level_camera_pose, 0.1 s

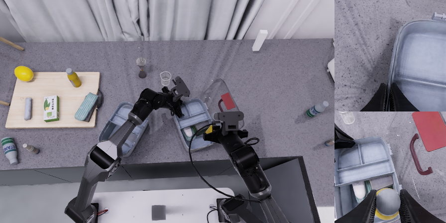R 208 789 273, -10 75 66, 99 5 11, 24. L 92 924 422, 52 80 29, 48 0 -88, 5. Camera 1013, 3 92 38, 100 -4 0
R552697318490575566599505511024 L523731355552580529548500412005

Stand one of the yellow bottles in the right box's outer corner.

R552700320493577564599501510000 L523731355552580529548500412000
